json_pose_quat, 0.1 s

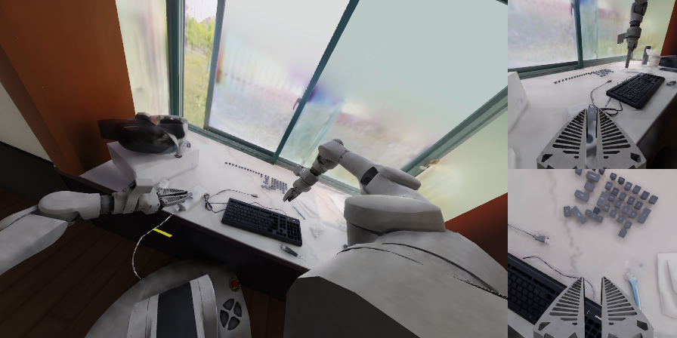R 385 -601 76, 7 11 -99, -9 -99 -12, 33. L 506 -56 84, 23 -92 -31, -97 -24 -2, 18. Base. Head -29 44. Camera 51 -3 653, 63 -51 -59, -40 -86 31
{"right": {"position": [0.385, -0.601, 0.076], "rotation": [0.057, -0.997, 0.047, -0.030], "gripper": 0.033}, "left": {"position": [0.506, -0.056, 0.084], "rotation": [0.356, 0.633, -0.503, 0.468], "gripper": 0.018}, "base": [0.000, 0.000, 0.000], "head": [-0.513, 0.765]}

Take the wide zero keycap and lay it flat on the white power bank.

{"right": {"position": [0.351, -0.661, 0.064], "rotation": [0.012, -1.000, -0.020, 0.017], "gripper": 0.034}, "left": {"position": [0.503, -0.041, 0.074], "rotation": [0.364, 0.635, -0.502, 0.461], "gripper": 0.013}, "head": [-0.513, 0.764]}
